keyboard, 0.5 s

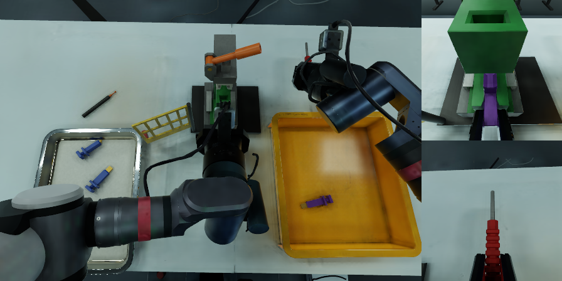R 265 529 346, 4 73 68, 100 0 -6, 16. L 32 551 201, 0 55 84, 100 0 0, 14. Camera 612, 1 96 29, 100 -1 0

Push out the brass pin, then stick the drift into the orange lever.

R> x16 L> w7 x14
